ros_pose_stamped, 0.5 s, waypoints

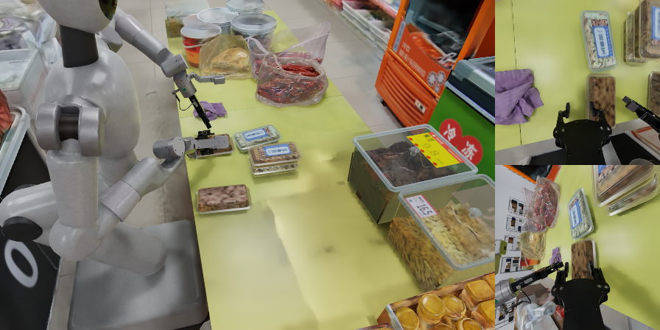R 317 114 83, 58 63 -52, 1 -64 -77, 50. L 318 254 73, 37 -20 -91, 2 -98 22, 51. Camera 242 -848 887, 16 70 -70, 98 -22 0
right_pose: {position: {x: 0.3171, y: 0.1136, z: 0.0827}, orientation: {x: -0.863, y: 0.124, z: -0.277, w: 0.405}}
right_gripper: {position: 0.0502}
left_pose: {position: {x: 0.3179, y: 0.2539, z: 0.0728}, orientation: {x: 0.976, y: 0.030, z: 0.189, w: 0.107}}
left_gripper: {position: 0.0507}

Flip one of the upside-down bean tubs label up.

right_pose: {position: {x: 0.3179, y: 0.1142, z: 0.0452}, orientation: {x: -0.862, y: 0.131, z: -0.280, w: 0.403}}
left_pose: {position: {x: 0.3217, y: 0.2468, z: 0.0443}, orientation: {x: 0.975, y: 0.017, z: 0.191, w: 0.112}}
left_gripper: {position: 0.0496}
